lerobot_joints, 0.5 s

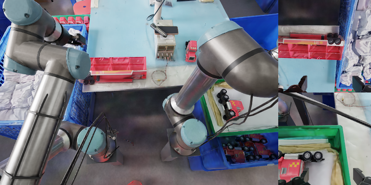R joints 19 -81 98 -83 -81 18, 300 -580 186, 2 42 -91, 100 -2 1, 87. L joints 71 -127 112 -102 -82 -16, 368 287 414, 48 -1 -88, 1 100 0, 87. Camera -163 25 930, 47 -3 -88, -7 -100 -1
{"right_j1.pos": 18.5, "right_j2.pos": -80.8, "right_j3.pos": 97.8, "right_j4.pos": -83.2, "right_j5.pos": -81.4, "right_j6.pos": 17.7, "right_grip.pos": 99, "left_j1.pos": 71.4, "left_j2.pos": -127.1, "left_j3.pos": 112.1, "left_j4.pos": -102.2, "left_j5.pos": -81.6, "left_j6.pos": -15.8, "left_grip.pos": 99}

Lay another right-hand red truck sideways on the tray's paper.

{"right_j1.pos": 22.6, "right_j2.pos": -84.8, "right_j3.pos": 99.2, "right_j4.pos": -89.4, "right_j5.pos": -82.8, "right_j6.pos": 22.4, "right_grip.pos": 100, "left_j1.pos": 71.4, "left_j2.pos": -127.1, "left_j3.pos": 112.1, "left_j4.pos": -102.2, "left_j5.pos": -81.6, "left_j6.pos": -15.8, "left_grip.pos": 99}
